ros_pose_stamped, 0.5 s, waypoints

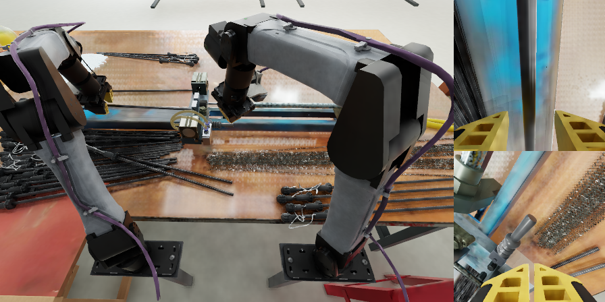R 332 8 166, 21 14 -97, -75 -61 -25, 0. L 439 427 112, 26 2 -97, 97 -3 25, 36. Camera -82 1 551, 60 2 -80, 2 -100 -1
right_pose: {position: {x: 0.3324, y: 0.0080, z: 0.1661}, orientation: {x: -0.895, y: 0.428, z: -0.067, w: 0.108}}
right_gripper: {position: 0.0000}
left_pose: {position: {x: 0.4390, y: 0.4273, z: 0.1125}, orientation: {x: 0.710, y: 0.692, z: 0.098, w: 0.084}}
left_gripper: {position: 0.0357}

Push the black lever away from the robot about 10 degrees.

right_pose: {position: {x: 0.3146, y: 0.0049, z: 0.1059}, orientation: {x: -0.930, y: 0.335, z: -0.120, w: 0.094}}
left_pose: {position: {x: 0.4390, y: 0.4273, z: 0.1125}, orientation: {x: 0.710, y: 0.692, z: 0.098, w: 0.083}}
left_gripper: {position: 0.0360}
